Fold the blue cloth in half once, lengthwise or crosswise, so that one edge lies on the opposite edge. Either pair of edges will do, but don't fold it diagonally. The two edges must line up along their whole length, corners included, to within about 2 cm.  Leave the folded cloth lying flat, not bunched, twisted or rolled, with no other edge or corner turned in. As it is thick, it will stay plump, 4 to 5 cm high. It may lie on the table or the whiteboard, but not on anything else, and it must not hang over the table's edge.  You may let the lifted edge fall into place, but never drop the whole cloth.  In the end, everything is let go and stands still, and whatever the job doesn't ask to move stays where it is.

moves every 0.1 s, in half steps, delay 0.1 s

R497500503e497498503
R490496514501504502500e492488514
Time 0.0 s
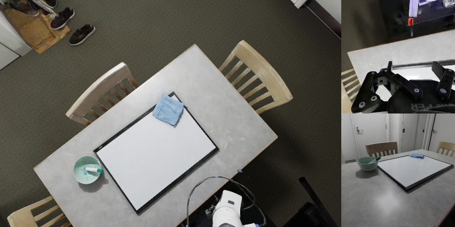C581 R561744194521598504411520458088e595662082

R477494530500506506500e482476530
R461490551502512510500e469460552
R445486574500518513500e455446579
R433486600499522515500e440434608
R422490621498528518500e425428635
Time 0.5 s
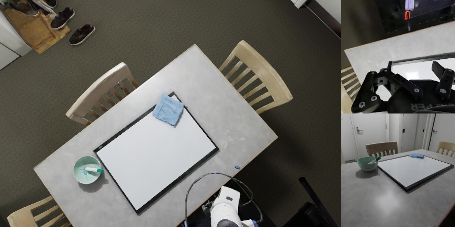C581 R553743203513599506408515465088e591656092

R413502644496532518500e414428658
R405514662494536519500e406436681
R401532679495538521500e400448700
R397550693495540521500e400466715
R401570702495542521500e400488724
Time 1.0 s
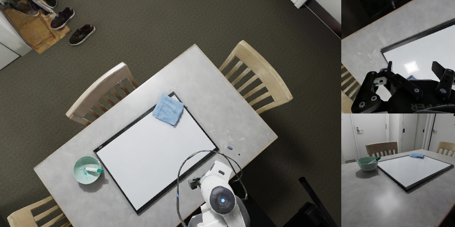C581 R539745227501600506402502482088e580649114

R404588705495546521500e404512727
R409604705495546521500e410534726
R418620702496548523500e416556720
R425632693496548523500e427576709
R438642682497548520500e437592695
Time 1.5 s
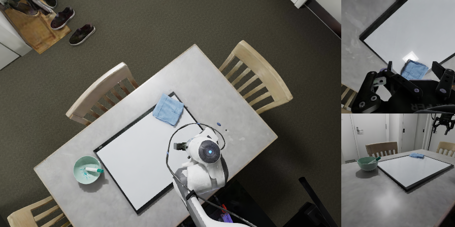C581 R524763260488599507401488509088e565652149

R448646667496546518500e447602678
R456644649498544518500e457608657
R464636631498540518500e466608637
R472624613499536515500e473604615
R480604593499532513500e481592592
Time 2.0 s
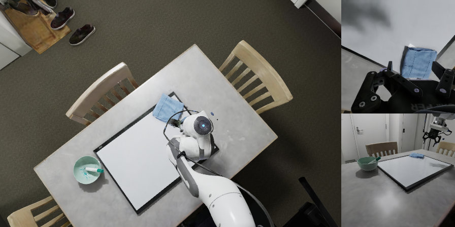C581 R519790283481598510408479534088e557667175

R483580575498526511500e486576571
R484552555499520509500e492554548
R486524537501512508500e496534529
R486506526500508506500
R489496517500506506500
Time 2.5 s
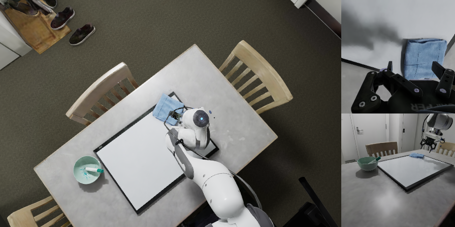C581 R518801291479597512413476543088e555677185

R490494512500504504500
R491496510
R492498507
R492498507
R494500507
R494500507
R494500507
R494500507
R494500507
R494500507
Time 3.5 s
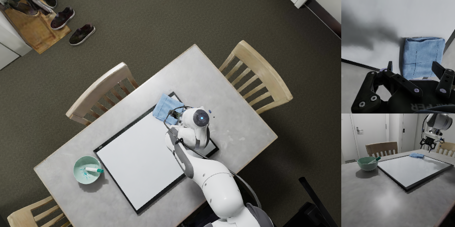C581 R517801292478597513414475544088e555678185

R495500504
hold
hold
hold
hold
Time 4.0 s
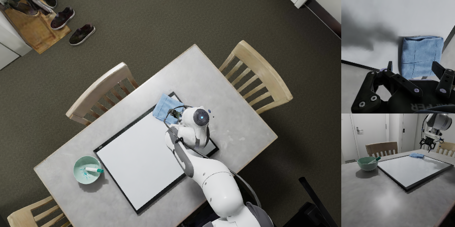C581 R516801293477597513414474544088e555678186

hold
R502522499498500501460
R505542502498502501460
R506542504498502501460
R505548509500500500460
R504544511502500499469
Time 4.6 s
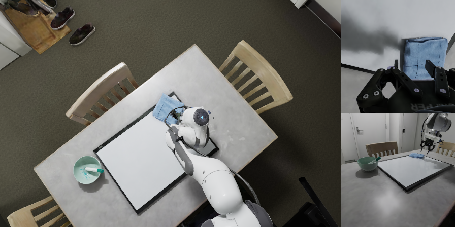C581 R517806292477597510415475546055e555681188

R503540514504500499479
R501534515506500500489
R500530513506500500500
R500524511506498500500
R500522511506498500500
